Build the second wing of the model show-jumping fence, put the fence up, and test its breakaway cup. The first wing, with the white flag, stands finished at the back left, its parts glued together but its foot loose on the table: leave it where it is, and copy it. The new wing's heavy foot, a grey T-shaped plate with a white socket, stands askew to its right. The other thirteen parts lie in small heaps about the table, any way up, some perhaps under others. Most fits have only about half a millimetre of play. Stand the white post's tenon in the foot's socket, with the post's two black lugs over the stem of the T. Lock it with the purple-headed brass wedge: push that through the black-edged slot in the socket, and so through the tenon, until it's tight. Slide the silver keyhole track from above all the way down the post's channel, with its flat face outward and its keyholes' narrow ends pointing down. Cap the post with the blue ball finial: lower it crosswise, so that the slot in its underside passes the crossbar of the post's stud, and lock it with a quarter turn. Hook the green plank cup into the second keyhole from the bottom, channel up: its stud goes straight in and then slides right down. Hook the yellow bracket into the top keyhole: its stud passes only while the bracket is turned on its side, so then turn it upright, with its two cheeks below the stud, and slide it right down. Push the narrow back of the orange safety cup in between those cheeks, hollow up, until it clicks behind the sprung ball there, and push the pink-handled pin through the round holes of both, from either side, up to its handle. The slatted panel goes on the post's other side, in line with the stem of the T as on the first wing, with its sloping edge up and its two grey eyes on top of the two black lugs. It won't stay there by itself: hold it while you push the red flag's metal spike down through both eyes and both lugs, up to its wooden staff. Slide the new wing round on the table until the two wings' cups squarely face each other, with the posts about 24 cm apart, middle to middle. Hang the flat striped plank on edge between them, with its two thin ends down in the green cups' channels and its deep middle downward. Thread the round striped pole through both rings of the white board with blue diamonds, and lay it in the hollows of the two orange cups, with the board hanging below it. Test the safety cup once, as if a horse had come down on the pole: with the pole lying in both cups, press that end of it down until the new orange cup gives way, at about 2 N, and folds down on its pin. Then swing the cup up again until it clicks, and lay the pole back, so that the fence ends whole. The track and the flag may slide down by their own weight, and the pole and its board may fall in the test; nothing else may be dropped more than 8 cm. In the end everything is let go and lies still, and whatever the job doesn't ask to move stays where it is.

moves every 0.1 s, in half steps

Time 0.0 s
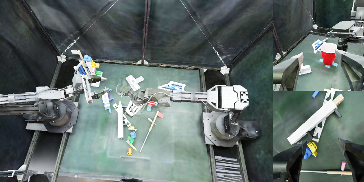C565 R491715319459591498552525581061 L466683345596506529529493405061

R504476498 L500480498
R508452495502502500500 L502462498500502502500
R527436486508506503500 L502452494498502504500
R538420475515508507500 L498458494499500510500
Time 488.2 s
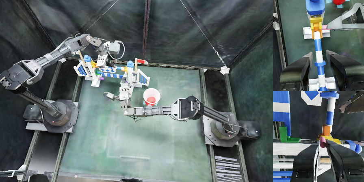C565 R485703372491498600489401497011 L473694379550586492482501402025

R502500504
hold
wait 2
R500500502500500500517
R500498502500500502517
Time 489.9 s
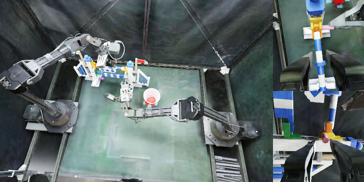C565 R486704369492497600488401496027 L473694379550586492482501402025

R501492458
R501488464
R502488470
R498484478
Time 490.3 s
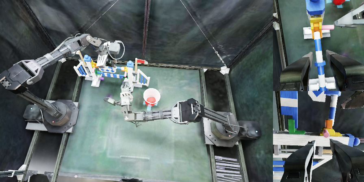C565 R487705365492497600487401496027 L473694379550586492482501402025

R500484478
R500484478
R500484474
R498482472
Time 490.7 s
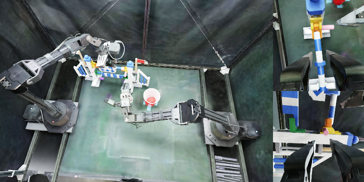C565 R487705363492497600487401496027 L473694379550586492482501402025

R498484478
R499484484
R499484488
R499484488
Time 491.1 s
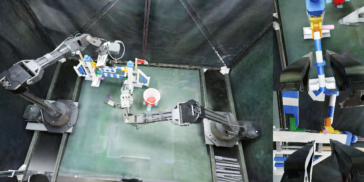C565 R487705361492497600488401496027 L473694379550586492482501402025

R497484488
R497488490
R500496496
hold
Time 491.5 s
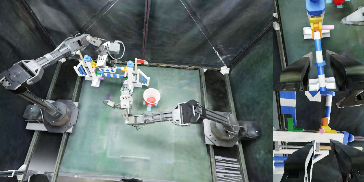C565 R487703360492497600489401496027 L473694379550586492482501402025

hold
hold
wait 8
L506498500500500494474
L512494495497500488474
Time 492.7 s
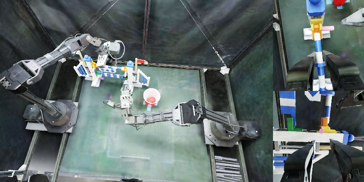C565 R487703360492497600489401496027 L474694379552585492483501402006

L520490495496498478487
L524488494496496472500
L526482492496496468500
L526480492496496468500
